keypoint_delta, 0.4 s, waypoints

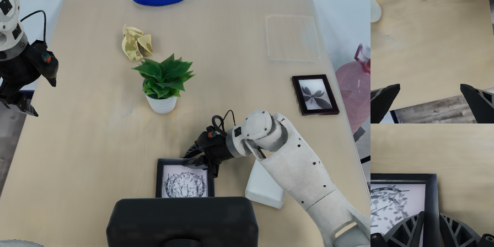R -3 827 386, -76 65 0, 1 1 100, 18. L -320 556 415, 1 100 1, -27 1 -96, 79. Camera 847, -1 85 53, 100 1 0

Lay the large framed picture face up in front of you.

R500500500498499452499500550 L501500500497500495500501504
